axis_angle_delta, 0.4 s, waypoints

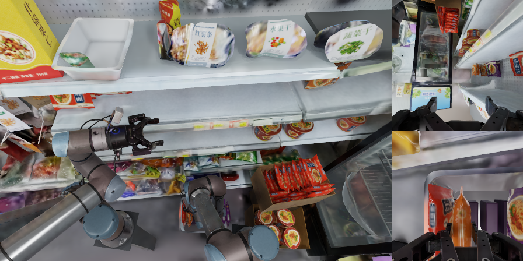R 251 -7 231, -1 14 -99, 12 -98 -14, 39. L 280 101 1416, 36 -92 -14, 93 37 0, 87. Camera -89 -44 2042, 52 4 -85, 11 -99 3

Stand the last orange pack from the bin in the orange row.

right position: -0.7 1.1 3.6; rotation: -1.00 -0.04 0.00 6.2; gripper: 0.0
left position: 0.0 0.0 0.0; gripper: 8.7
